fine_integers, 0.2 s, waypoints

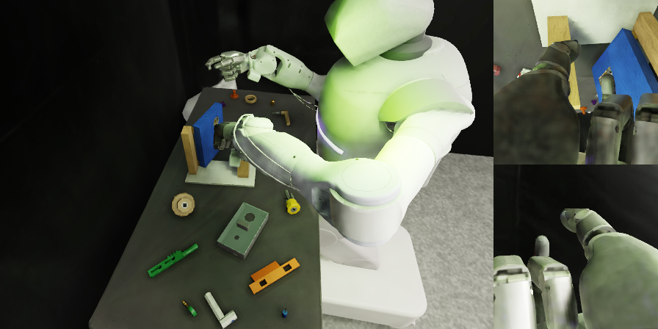R 539 -255 320, 57 82 4, -75 50 44, 27, tips -51 -72 199, -47 -106 197, -29 -73 101, -9 -76 96, 11 -84 87. L 452 69 201, 26 -10 -96, 66 -71 25, 42, tips -48 71 197, -47 122 197, -23 80 98, -2 81 92, 15 86 84. Camera 364 727 826, 4 -70 -72, -100 -5 0
53914,-25497,32044,-4066,15870,11119,2746,-5062,-7200,19859,-4732,-10590,19684,-2908,-7336,10075,-888,-7648,9591,1055,-8449,8701,45170,6905,20064,27197,11015,3040,4212,-4848,7070,19747,-4745,12216,19669,-2311,7992,9806,-226,8108,9239,1494,8578,8400

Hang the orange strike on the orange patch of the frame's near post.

54196,-25737,33051,-3867,15756,11459,3000,-5059,-7212,19855,-4727,-10576,19679,-2908,-7337,10075,-889,-7650,9589,1055,-8450,8701,44548,8174,19549,27271,10784,3012,4437,-4841,7090,19743,-4735,12190,19664,-2315,7998,9799,-226,8107,9240,1494,8578,8400
